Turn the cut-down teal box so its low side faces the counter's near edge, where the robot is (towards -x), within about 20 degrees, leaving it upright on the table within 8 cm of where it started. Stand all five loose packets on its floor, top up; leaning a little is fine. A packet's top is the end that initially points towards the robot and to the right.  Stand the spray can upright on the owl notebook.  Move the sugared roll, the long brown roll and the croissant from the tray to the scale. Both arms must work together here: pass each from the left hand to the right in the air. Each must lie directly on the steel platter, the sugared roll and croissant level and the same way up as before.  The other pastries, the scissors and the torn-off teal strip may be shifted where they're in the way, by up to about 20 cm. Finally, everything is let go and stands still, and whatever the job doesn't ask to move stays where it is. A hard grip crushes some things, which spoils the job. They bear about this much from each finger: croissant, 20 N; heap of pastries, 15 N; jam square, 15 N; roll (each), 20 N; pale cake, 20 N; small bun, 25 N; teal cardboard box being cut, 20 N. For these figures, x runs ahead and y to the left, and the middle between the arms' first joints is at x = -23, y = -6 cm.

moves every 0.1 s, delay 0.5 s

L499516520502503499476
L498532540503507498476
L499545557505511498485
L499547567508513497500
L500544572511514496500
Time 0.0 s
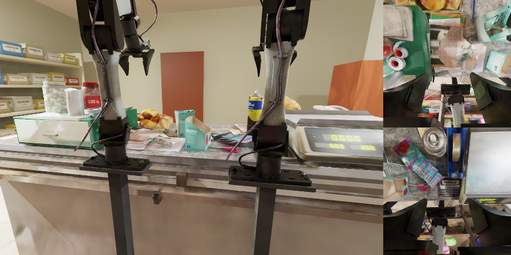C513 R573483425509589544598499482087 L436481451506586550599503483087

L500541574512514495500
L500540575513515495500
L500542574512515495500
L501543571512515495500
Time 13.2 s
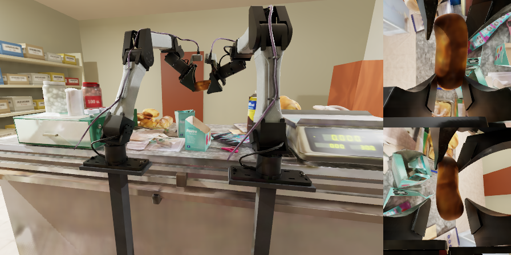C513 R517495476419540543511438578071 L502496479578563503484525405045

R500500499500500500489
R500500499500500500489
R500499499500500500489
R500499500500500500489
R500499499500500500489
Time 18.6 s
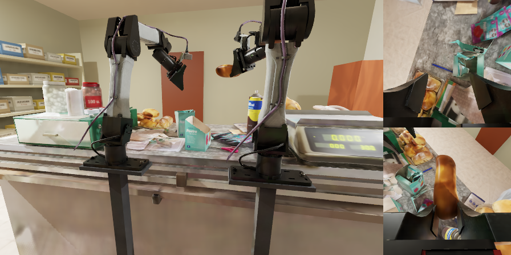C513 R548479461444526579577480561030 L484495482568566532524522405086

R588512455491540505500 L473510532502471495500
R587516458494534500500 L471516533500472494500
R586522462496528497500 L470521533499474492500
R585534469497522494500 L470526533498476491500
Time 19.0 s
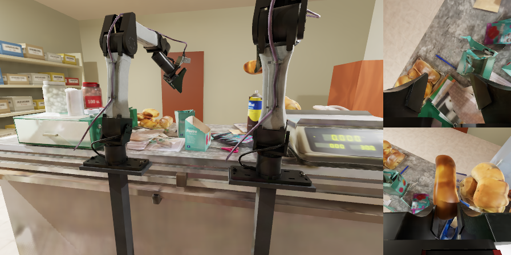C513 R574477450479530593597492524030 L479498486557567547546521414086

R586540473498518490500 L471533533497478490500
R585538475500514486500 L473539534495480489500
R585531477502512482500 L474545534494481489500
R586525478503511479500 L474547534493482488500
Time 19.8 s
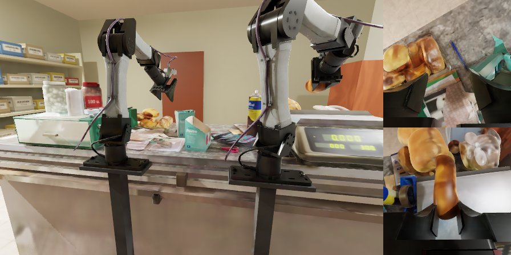C513 R627498428531541586594497467030 L461513497539567563582507443086

R537489492502504484500 L495521517499494493500
R520473496502502485500 L502509513501498495500
R515472497501501487500 L504506512502499497500
R512476497500501490500 L503507510
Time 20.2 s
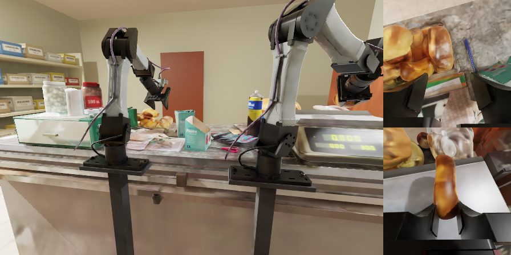C513 R649511421544537582590489457030 L453524502534569564590496456086

R511479497500501491500 L502508510
R509481497500501492500 L502508508
R507485496500501494500 L502507506
R504491496500501497500 L501502503
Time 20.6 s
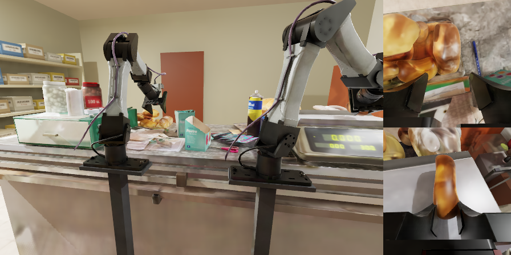C513 R661519418550533580587482453030 L449531506533570564593488465086

R502493498 L501498503
R500495499 L501497502
R499496500 L501497501
R499497500 L501498501
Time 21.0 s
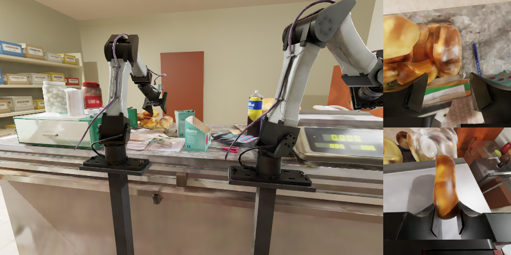C513 R663516418552529580585477453030 L449533507533569565593487466086

R499498500 L500498500
L500498500
L500498501
L500498501
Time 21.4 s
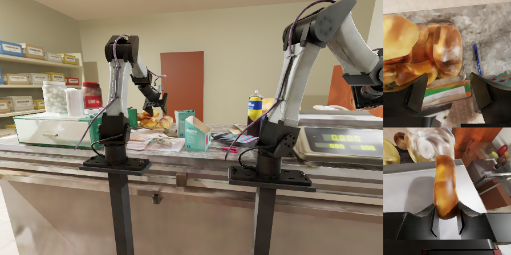C513 R664514418553528580585475453030 L449533508533569565593487466086

L500498500
hold
hold
hold
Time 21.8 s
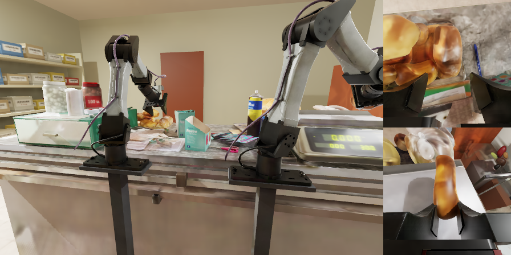C513 R664513418553528580585475453030 L449533508533569565593487466086

R500506500 L503511504
R500511500 L505523509
R499516500 L507534513
R499521500 L509542514
R499527500 L510537514
R498533499 L509529514
R498537499499501503500 L507522515
R498540500499501504500 L506517516
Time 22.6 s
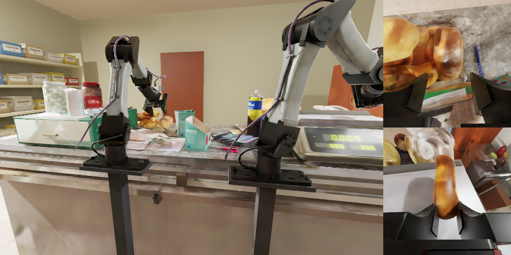C513 R664513418553528580584475453030 L449535510533568565593487466086

R499539500499501505500 L503515511
R500535499499501505500 L500511505500497501500
R499530499499501505500 L498507502499497501500
R499529499499501505500 L497507501499497502500
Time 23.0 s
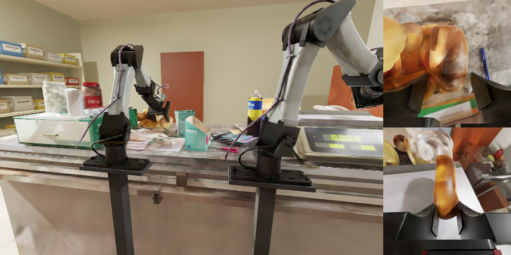C513 R664513418554525580584472453030 L453546514535568564592486464086

R498530499498501506500 L497507500499497502500
R498531499498501506500 L497507500499498502500
R497528499498501506500 L498507500
R498518499499500504500 L499506499
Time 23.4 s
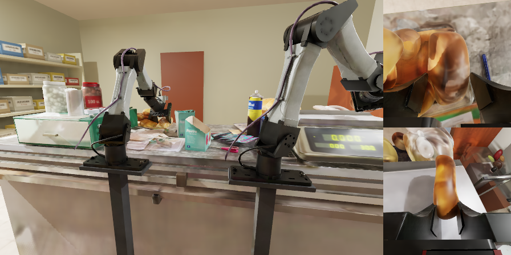C513 R664516418554524581583472453030 L454548517536567565592486464086

R500505499 L499506499
L499504498
R499502501 L499503498
R499502501 L499503498
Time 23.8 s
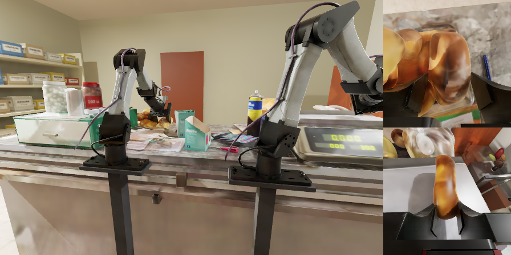C513 R664520418554526580584473453030 L454548517534567565593486465086

R499502500 L499503498
L500502498
R499502500 L500502498
R499502501 L500502498
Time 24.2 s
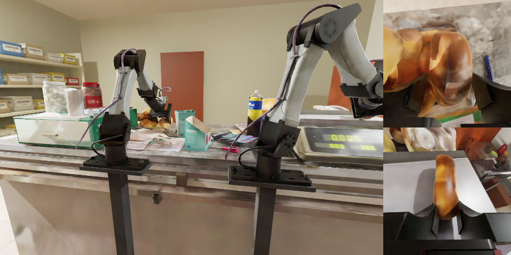C513 R664523417554527580584474452030 L454549517533568566593487466086

R499502501 L500502498
R499502500 L500502498
L500502498
L500502498
L500502498
R499502501500500501533 L500502498499500500494
R499502500500500501533 L500501498499500500494
R499503500500500501522 L500502498499500500489
R498506499499500503500 L500501498499500500489
R497506500499500503500 L500501498499500500489
R497506500499500503500 L500501498499500500489
R498506499499500503500 L500501499499500500489
R498506499499500503500 L500501499499500500489
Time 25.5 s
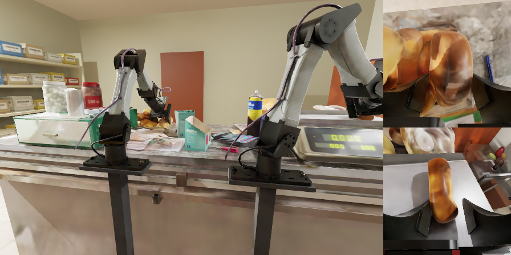C513 R664522417554526580583473452062 L454549517533568566593487466080

R498506499499500503500 L500501499499500500489
R498505500 L500501499500500500494
R498504499 L500501499500500500494
R498504499 L500501499500500500494
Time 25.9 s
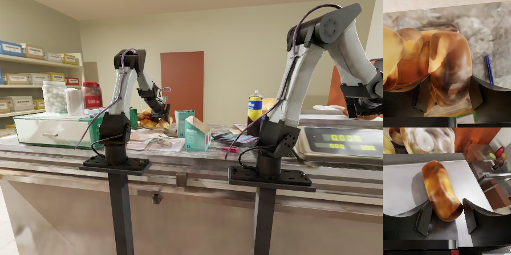C513 R664522418554526580583473452062 L454549517533568566593487466068

R498504499 L500501499500500500504
R498504500
R498504500
R494485493
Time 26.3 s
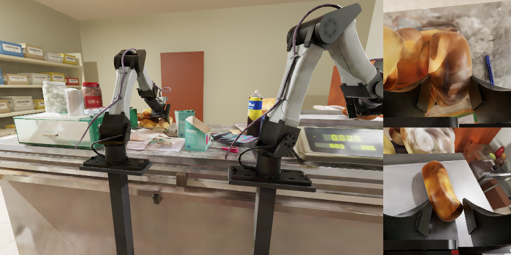C513 R664522418554526580584473452062 L454550517533568565593487466067

R489466486
R479447482
R475428481500498499500
R457419494500493496500 L500489499
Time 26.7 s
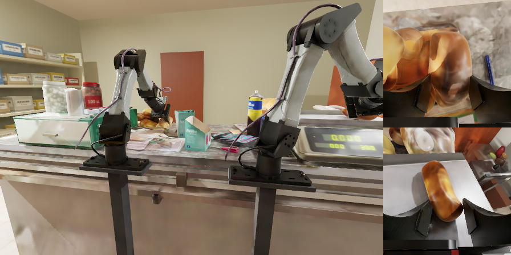C513 R664522418554526580584473452062 L454550517533568565593487466067

R440415508500489495500 L500479499
R422423517499486497500 L500468499
R414433524499484500500 L500456500
R412440525498483502500 L504440496503504502500
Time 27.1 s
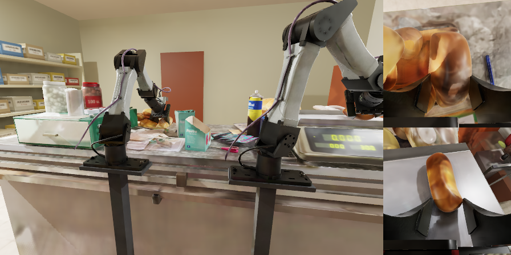C513 R659521413551536578586483451062 L454550517533568566593487466067

R413444523498484503500 L509427492506508504500
R414447522499484502500 L516415485513516507500
R414449521500484501500 L523406483519524510500
R420456525504479496500 L528404480522529511500
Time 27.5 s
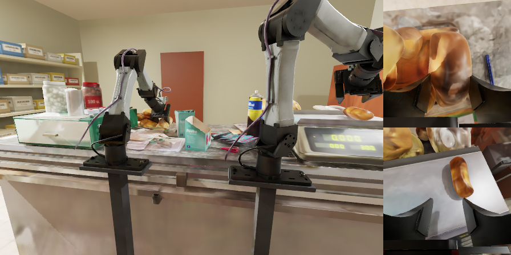C513 R640506413542543580590490458062 L454549517533569564593487466067

R426460529508475492500 L530409476522531512500
R439467533512471487500 L532417474521533511500
R447469537517468484500 L532421473521533511500
R453470539521465482500 L536425474520535508500
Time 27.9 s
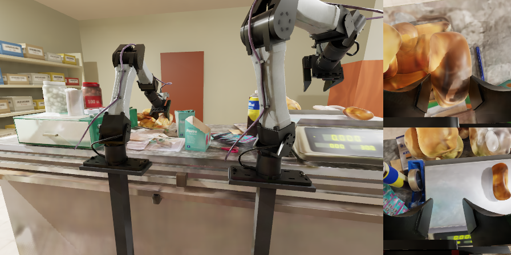C513 R614497421522551583597499475062 L455543512534573559592487464067

R454471541524462481500 L539426475520536506500
R456471545527461480500 L543432475519537502500
R456472547528460480500 L545438473518537500500
R455472547529459481500 L547446472516538497500
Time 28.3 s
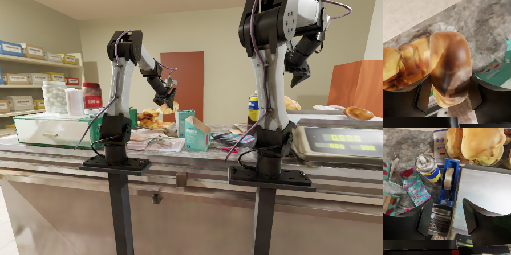C513 R586493430494555583600504504062 L464523503542570558578504438067

R455470547530459482500 L549449472515538495500
R455465547532459482500 L550451473514539494500
R454459547535459483500 L551457473512539493500
R452460545535458484500 L552467473510539493500
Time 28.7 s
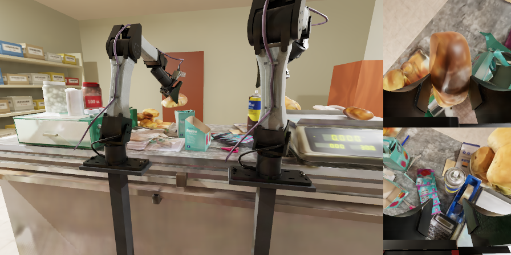C513 R570493439468549581592498539062 L474513496554569548554515417066

R451465541532458486500 L551476471507538494500
R450470538530458488500 L550479469506538494500
R448474535528459489500 L549476467506538493500
R462475521524470493500 L534476473505528493500
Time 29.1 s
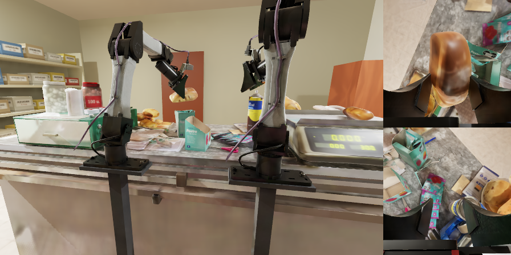C513 R555497451441545567570487570062 L487504489569564533525521406066

R477475509520481496500 L518479478503518494500
R490475499516490499500 L506482483502510495500
R495472503516494500500 L503482490502507494500
R496472506516496501500 L504481494503506494500
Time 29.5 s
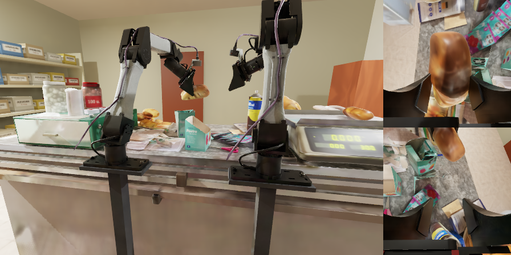C513 R541494464423543546535468588062 L502501483578562510492525403066

R496473508515496502500 L505480495504505494500
R497474507514497501500 L504483497503504494500
R498478506512498500500 L502490497501502496500
R499485505509499500500 L501492498
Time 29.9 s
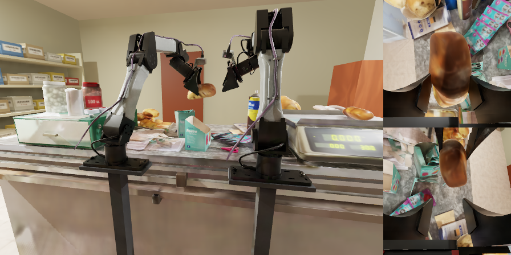C513 R534495467417544534516461591062 L508500479579562497477526406066

R500489503506500500500 L500494500
R500492501504500499500 L499496501
R500495499 L498497501
R500498499 L498498501
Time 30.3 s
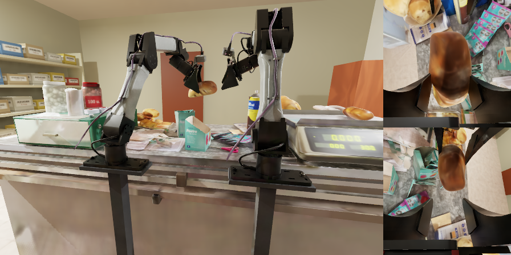C513 R533491467415541534514456589062 L509497478581558495474528408066

L498498501
L499498500
hold
hold
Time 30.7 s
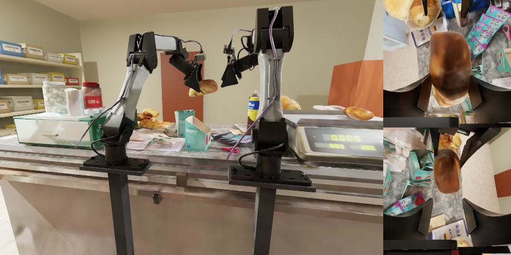C513 R533488469415538536513450586062 L510496477582557494473529408066

R501502500
R501502500
R501502500
R501502500
R501503499
R501504499
R501504499
R491510504498501500525
R482516510498501500525
